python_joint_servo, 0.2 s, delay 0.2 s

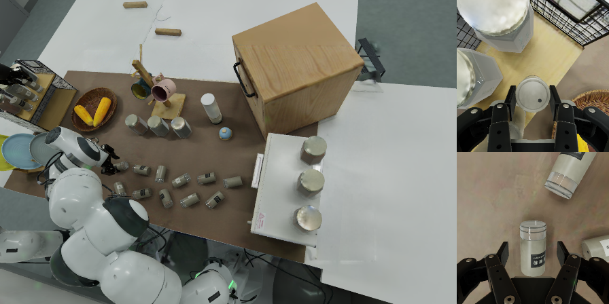R joints 42 32 13 -91 -7 122 122, 407 183 47, 0 0 -100, -90 -43 0, 68. L joints 9 33 20 -71 -10 122 -6, 718 734 230, 28 21 -94, 59 -81 0, 43. Camera 246 -572 936, 31 23 -92, 20 -96 -17
right.servo_j([0.726, 0.561, 0.224, -1.591, -0.118, 2.129, 2.123])
right.gripper.move(0.068)
left.servo_j([0.165, 0.576, 0.344, -1.233, -0.178, 2.129, -0.109])
left.gripper.move(0.043)

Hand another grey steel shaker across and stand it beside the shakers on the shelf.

right.servo_j([0.731, 0.614, 0.215, -1.589, -0.130, 2.178, 2.128])
right.gripper.move(0.064)
left.servo_j([0.155, 0.533, 0.331, -1.155, -0.180, 2.009, -0.122])
left.gripper.move(0.068)
